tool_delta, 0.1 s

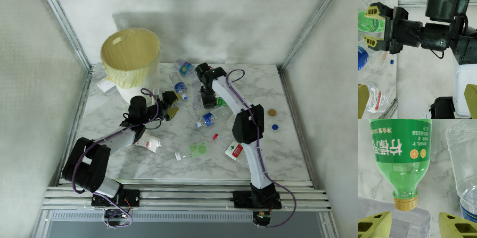R 158 876 579, 8 98 17, 18 16 -97, 45. L 4 737 474, 88 10 47, 9 -100 3, 87. Camera 953, 1 88 48, 100 -1 0

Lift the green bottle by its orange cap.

R502491503504498500501 L500500500500500500501
